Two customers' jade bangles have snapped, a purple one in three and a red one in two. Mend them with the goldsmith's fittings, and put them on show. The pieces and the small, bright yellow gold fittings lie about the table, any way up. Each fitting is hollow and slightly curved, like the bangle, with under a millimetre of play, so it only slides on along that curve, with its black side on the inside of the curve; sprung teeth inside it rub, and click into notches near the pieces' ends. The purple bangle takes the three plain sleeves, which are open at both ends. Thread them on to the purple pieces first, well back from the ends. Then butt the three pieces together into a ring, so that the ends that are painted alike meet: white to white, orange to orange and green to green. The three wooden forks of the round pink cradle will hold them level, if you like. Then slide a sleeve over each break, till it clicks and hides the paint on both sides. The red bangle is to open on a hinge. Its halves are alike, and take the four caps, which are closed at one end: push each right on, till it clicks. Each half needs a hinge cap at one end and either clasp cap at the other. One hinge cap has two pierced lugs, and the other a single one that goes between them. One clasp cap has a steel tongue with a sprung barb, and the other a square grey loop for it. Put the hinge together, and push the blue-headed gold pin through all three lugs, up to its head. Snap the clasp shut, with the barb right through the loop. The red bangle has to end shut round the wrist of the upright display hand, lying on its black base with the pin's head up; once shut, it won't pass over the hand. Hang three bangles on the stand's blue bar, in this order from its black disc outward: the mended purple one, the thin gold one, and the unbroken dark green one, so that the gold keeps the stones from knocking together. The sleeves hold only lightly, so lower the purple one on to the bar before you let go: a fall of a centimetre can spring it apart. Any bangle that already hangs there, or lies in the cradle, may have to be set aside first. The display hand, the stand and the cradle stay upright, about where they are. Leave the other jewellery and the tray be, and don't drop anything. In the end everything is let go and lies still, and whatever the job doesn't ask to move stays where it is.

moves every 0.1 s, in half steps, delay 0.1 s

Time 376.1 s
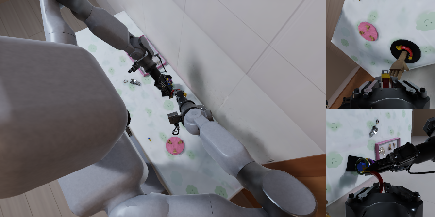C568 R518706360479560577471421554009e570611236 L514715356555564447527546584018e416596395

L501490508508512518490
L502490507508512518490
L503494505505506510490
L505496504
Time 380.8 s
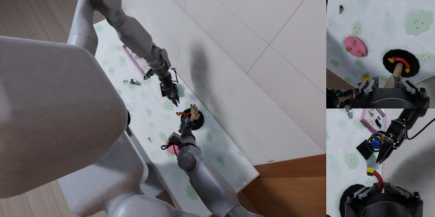C568 R534732335508555583555428542009e567643206 L526738352543574447539537584029e446605396

R519518475501520511492 L509538489500500497500
R521518476502520513492 L510536488500502494500
R521516476502520513492 L512536489
R524518476501522511492e493508486 L509538489501500496500
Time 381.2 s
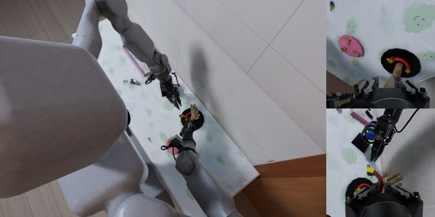C568 R539735330515555582567433532009e565646201 L528745350545572447540536584029e451611397

R525518477501522511492e495508490 L513534488
R521520476501522511492 L508536488500502497500
R524520476501524514492 L513534488500502494500
R525520480503526515492 L511538491500500494500
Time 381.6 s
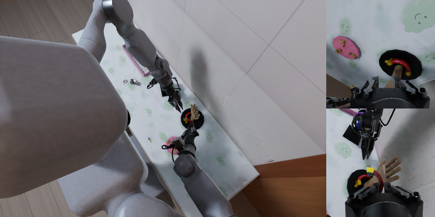C568 R544739325524556579577439519009e564650199 L532751348547571447542534584029e455618397

R529520482503528515492 L510538488501500496500
R526522483503530515492 L509538489501502496500
R526520485503530515492 L510534488500502494500
R520522489501530517492 L509536489501500496500
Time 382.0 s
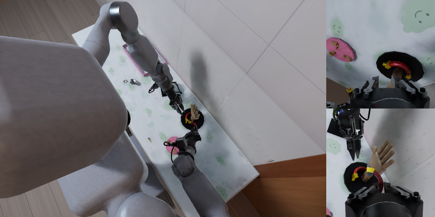C568 R549744321535558573586449500009e561655197 L534758346550569447544532584029e458624396

R522520493503532518492 L504524493
R518520494503532518492 L500508494
R518522497501532517492e499526523
R514522502503532518492e498526527
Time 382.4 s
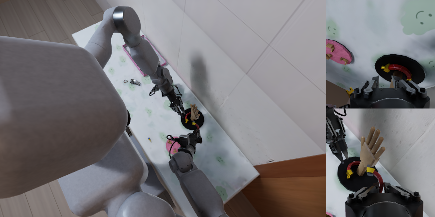C568 R554749319543563564589461478009e560661200 L535760345551569448544531584029e460627395

R515520505503530518492
R515522505501532517492
R513520506501532517492
R509522508501530520492
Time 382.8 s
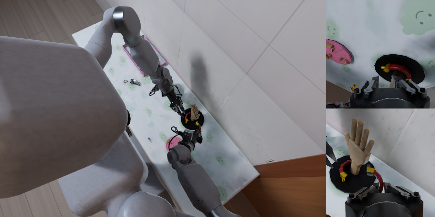C568 R556753320548569554586473457009e559667205 L535760345551569448544531584029e460627395

R512522508503532518492
R512520510501532517492
R509522511500532518492
R512520513501532517492
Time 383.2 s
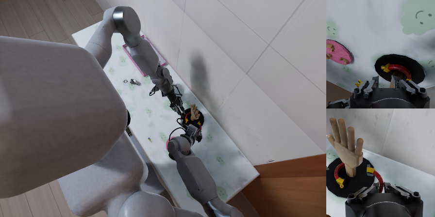C568 R558758321549576542577485437009e557674211 L535761345551569448544531584029e460627395

R508522512501532517492
R508524512500532518492
R509524513501532520492
R511522512501534517492
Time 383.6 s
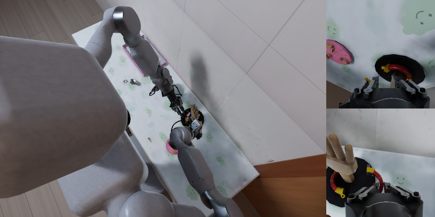C568 R559763324547583531561495421009e554680218 L535761345551569448545531584029e460627395

R505522515501526511492
R499520520501516508492
R498518514499512507492
R501508508500506503492e504496517
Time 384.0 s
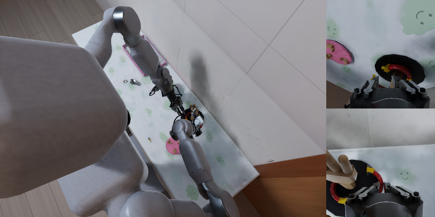C568 R559767327545586525549499413009e552683223 L535761345551569448545531584029e460627395

R499506507e507492514
R499506510
R495506512
R494506510
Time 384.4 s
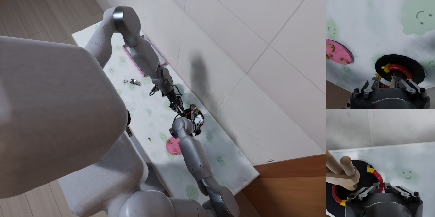C568 R559768328545586524549499413009e552683226 L535761345551569448545531584029e460627395

R495506509
R496506507
R496506507e507492514
R496504505e506492511
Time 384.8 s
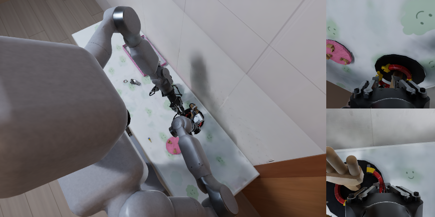C568 R558769330544586524548500413009e552683228 L535761345551569448545531584029e460627395

R502500504
hold
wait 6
R498502506500496500492
R496506510501494498492
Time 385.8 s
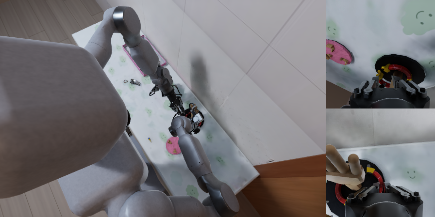C568 R558769331544586525550500413009e553683229 L535761345551569448545531584029e460627395

R498506509501492498492
R496508505500494500492
R500508503500496500492
R500510503
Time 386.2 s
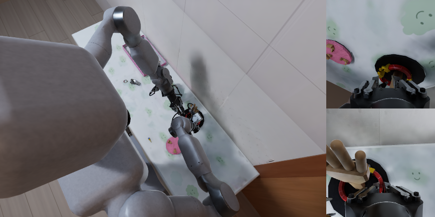C568 R557770333543586528554500416009e553682229 L535761345551569448545531584029e460627395

R499508502500496500492
R499504502e507492504
Re507492504
R504500498
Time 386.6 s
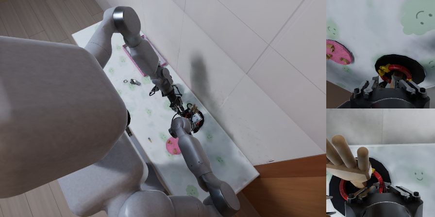C568 R557771333543586529555500417009e553682230 L535761345551569448545531584029e460627395

R501502496
R501502496
hold
R498504499
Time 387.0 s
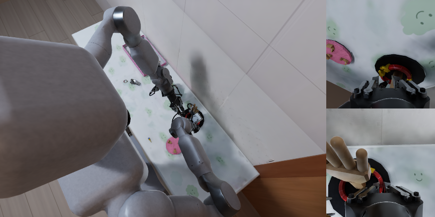C568 R557771333543586529555500417009e554682230 L535761345551569448545531584029e460627395

R498506499
R498506499
R498504499
R498506499
R498506499
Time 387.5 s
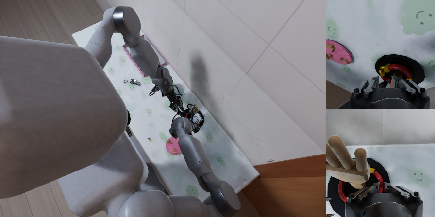C568 R557772333543586529555500417009e554682230 L535761345551569448545531584029e460627395

R497506497
R500500500
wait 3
R497500503
R495500506
R492500509
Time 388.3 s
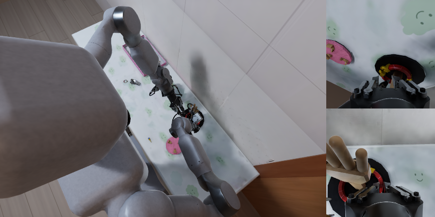C568 R557772334543586529555500417009e553682231 L535761345551569448545531584029e460627395

R493500508
R493500508
R493500508
R495500506
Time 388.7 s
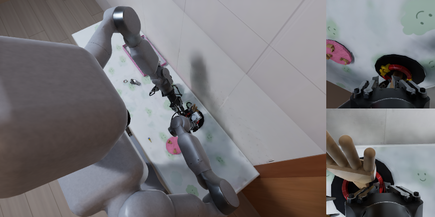C568 R555772335543586529555500417009e553682232 L535761345551569448545531584029e460627395

hold
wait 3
R499500502
R499500504
hold
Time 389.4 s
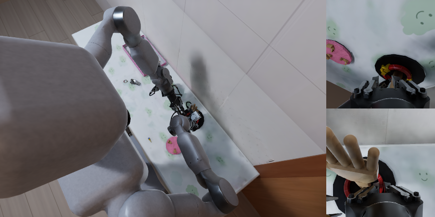C568 R555772336543586529555500417009e553683233 L535761345551569448545531584029e460627395

hold
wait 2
R500500500500502500514 L500500500500500500494
R500500500500502500508 L500502500500500500494
R500500500500500500505 L500500500500500500495
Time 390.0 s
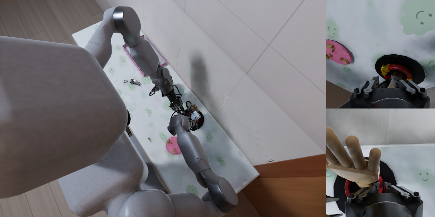C568 R555772336543586528555500416017e552683233 L535761345550569448545531584025e460627395

hold
hold
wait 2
R495492496 L502480501
R492486493 L502462501
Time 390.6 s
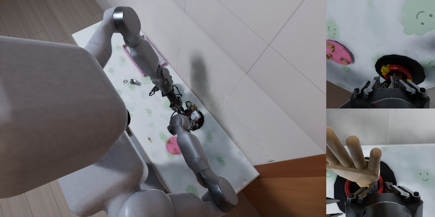C568 R555772336543586528555500416016e553683233 L535759344550569447545531584024e459626396

R493484496 L500460503
R496486499 L499470502
R495484496 L496486502
R494482495 L497496503
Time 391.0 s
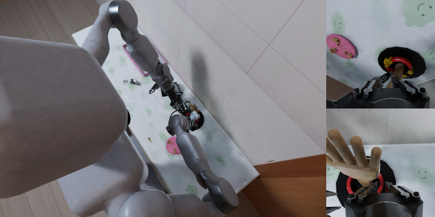C568 R553769335543586528555500416016e553682232 L535753344551568447545531584024e457621396

R494482498 L497502503
R496486499e512484505
R498488499e513482506
R498488496
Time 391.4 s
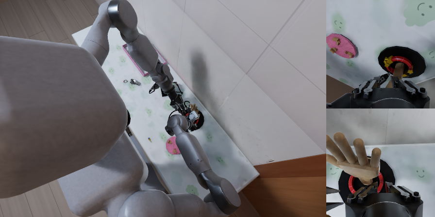C568 R552766335543586529555501416016e554681232 L535753344551568448545531584024e457621396

R497490495
R495492496
R497494497
hold
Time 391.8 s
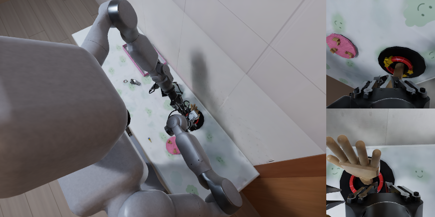C568 R551765334543586529555500416016e555679232 L535753345550569448545531584024e457621396

Re507490504
Re507490504
hold
hold
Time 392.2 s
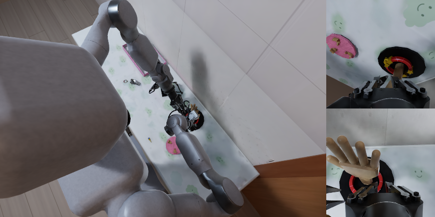C568 R551764334543586528554500416016e556679233 L535753345550569448545531584024e457621396

Le500502500
L496502502497496503500e499502502
L493506502493488508500e496502502
L487510502491482511500e495502503
L479512497488480514500e493502502
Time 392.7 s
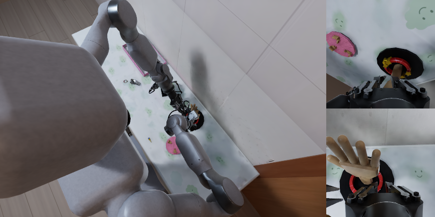C568 R551764334543586528555500416016e556678233 L534754346552569449536536586024e456621396

L473516498487474518500e492502503
L467518498484470521500e489502504
L461520496482468524500e489502504
L454524495481464528500e488502505
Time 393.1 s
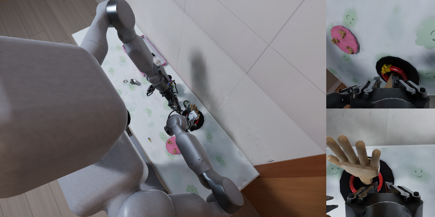C568 R551764334543586528555500416016e556678233 L529757347552571453510550586024e454621397

L448524492478462531500e486502504
L441524489475460532500e485504505
L437524485474458533500e485504505
L429524478473456537500e483504504
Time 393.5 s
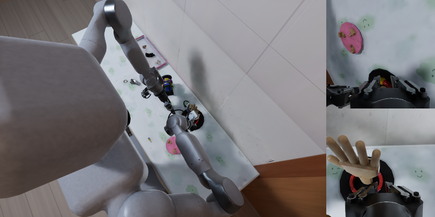C568 R551764334543586528555500416016e556678233 L518762346550575456472562573024e451622398

L426520473473456537500e483504504
L424516466470456538500e483504504
L423512460467456538500e483504504
L426508457467456538500e483504504
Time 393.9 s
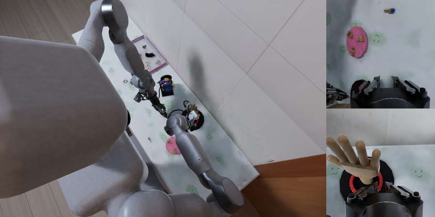C568 R551764334543586528555500416016e556678233 L504765341544578455434562543024e448622399

L427504453467456538500e483504504
L431498451469458536500e483504504
L435494449469458536500e483504504
L442488447468458533500e483504504
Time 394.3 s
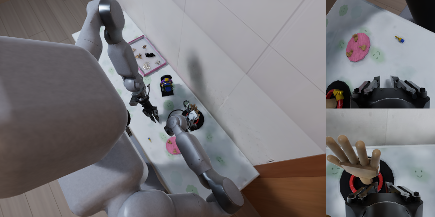C568 R551764334543586528555500416016e556678233 L491765333538578451411546503024e445623400

L450486448469462529500e485504503
L453484451471464528500e485504503
L460482455474464527500e485502503
L467482458475468526500e487502502
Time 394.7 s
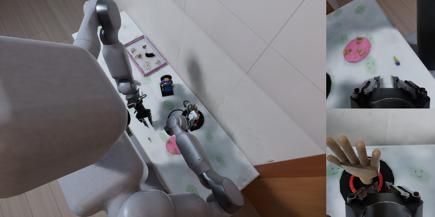C568 R551764334543586528555500416016e556678233 L483762324538575446408524469024e442623400

L475482462476472522500e490502502
L479484469480474517500e490502502
L481486473484478515500e492502501
L484488478487482512500e493502502
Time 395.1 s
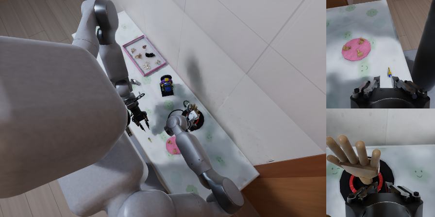C568 R551764334543586528555500416016e556678233 L479759319539572443415506448024e439624401

L489490482491488508500e494500500
L492494488495494506500e497500500
L495496490e500500500
L498496493
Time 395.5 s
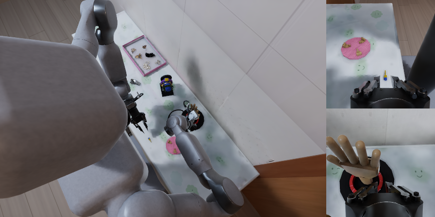C568 R551764334543586528555500416016e556678233 L478758317540571442418500443024e439624401

L498498496
L498498496
L498498496
L498498496
L498498496
L498498496
L498498496
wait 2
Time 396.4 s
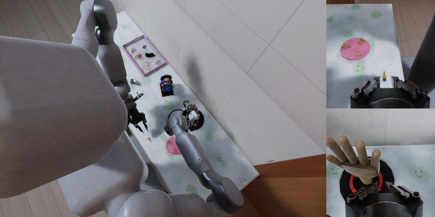C568 R551764334543586528555500416016e556678233 L478758316540571442418500443024e439624401

hold
L501504498500500500495
L501508498500500500495
L503512497
L506512500
L506512500
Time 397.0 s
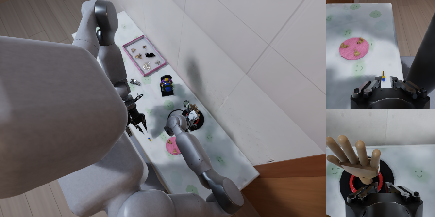C568 R551764334543586528555500416016e556678233 L477759315539571442418499443019e440625401

L506512500
L503510500
L504510501
L506512500
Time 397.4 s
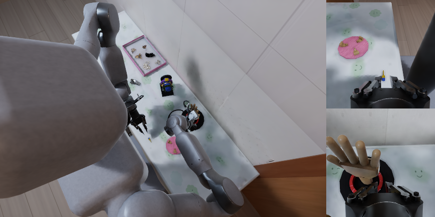C568 R551764334543586528555500416016e556678233 L478761315539571442418499443019e441627401

L507512498
L504512498
L506512500
L506512500
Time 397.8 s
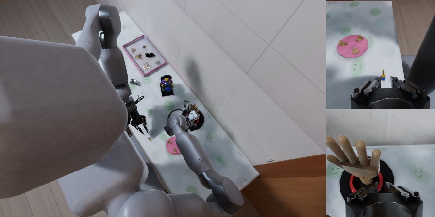C568 R551764334543586528555500416016e556678233 L478763315539571442418499443019e442629400

L506508500
L506508500
L506510500
L506512500501498498500
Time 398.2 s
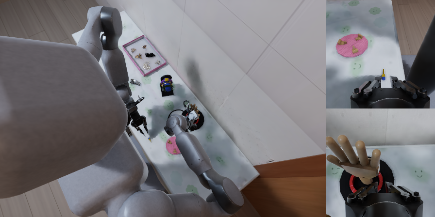C568 R551764334543586528555500416016e556678233 L478765314539571442418499443019e443631400

L507512498
L505512497
L504512498
L503510500
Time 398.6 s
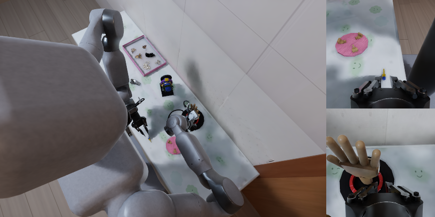C568 R551764334543586528555500416016e556678233 L479767314540571443418500443019e444633400

L506510500
L507510498
L507512498
L504512498
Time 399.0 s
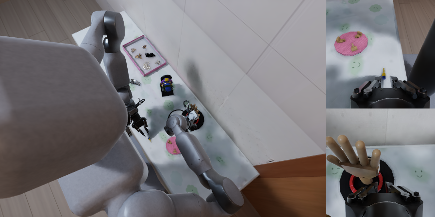C568 R551764334543586528555500416016e556678233 L479769313540572443418500443019e445635400

L506512500
L507510498
L507508498
L507508498
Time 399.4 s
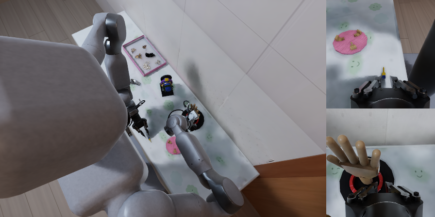C568 R551764334543586528555500416016e556678233 L479770312540571442418500443019e446637399

L508510497
L508510497
L507510495
L507510495
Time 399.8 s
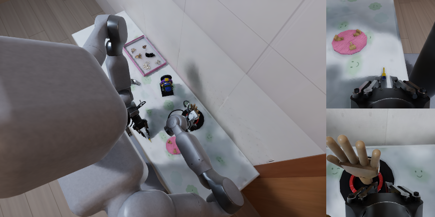C568 R551764334543586528555500416016e556678233 L480772311540571443418500443019e447639399

L508510497
L507508498
L508508497
L508510497
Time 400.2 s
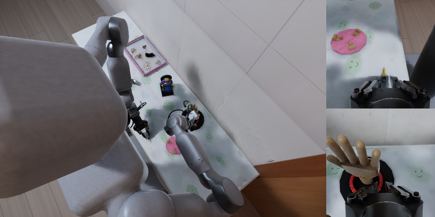C568 R551764334543586528555500416016e556678233 L481774310540571442418500443019e448641398

L508508497
L507506498
L505506497
L506504500
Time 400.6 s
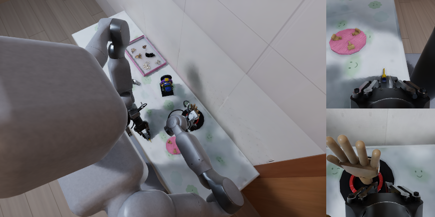C568 R551764334543586528555500416016e556678233 L481775310540571442418500443019e449642398

L504502501
L500500500
hold
hold
hold
